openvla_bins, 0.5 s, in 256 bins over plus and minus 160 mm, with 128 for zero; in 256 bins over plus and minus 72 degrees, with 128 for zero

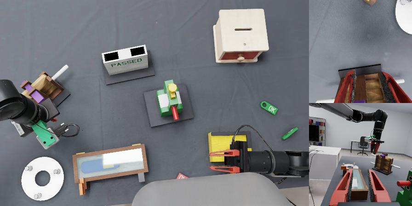R 158 150 695, -99 -3 -13, 2 -99 11, 27. L -301 53 759, 0 26 96, -81 56 -15, 30. Camera 921, 0 -22 -98

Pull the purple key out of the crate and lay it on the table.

128 128 128 128 128 128 70 92 74 140 133 123 111 79
